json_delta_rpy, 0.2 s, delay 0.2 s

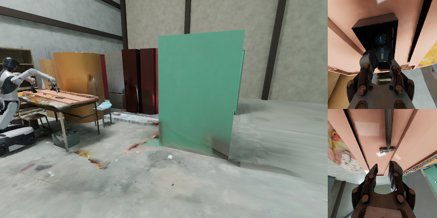R 446 -599 136, 10 -30 -95, 99 3 10, 31. L 564 448 88, 7 20 -98, -92 38 2, 29. Camera -1482 -3700 657, 88 39 -28, 40 -92 0

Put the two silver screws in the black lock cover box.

{"right": {"grip": 0.26}, "left": {"position": {"x": -9.6, "y": -25.1, "z": 4.6}, "rotation": {"roll": -1.5, "pitch": -1.5, "yaw": 6.1}, "grip": 0.13}}
